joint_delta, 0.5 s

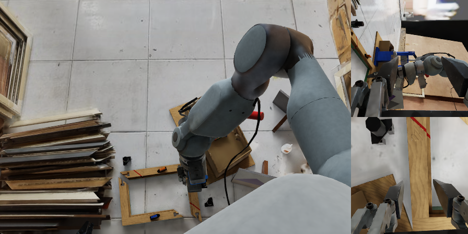R joints 9 72 -116 80 0 3 -28, 272 -134 21, -19 7 -98, 37 93 -1, 43. L joints 87 -44 -3 -74 -97 22 62, 283 191 218, 62 -78 0, 0 -1 100, 59. Camera 105 27 1190, 32 -18 -93, -50 -87 0

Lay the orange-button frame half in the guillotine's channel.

R497501500495499504504457 L500500500500500500500501
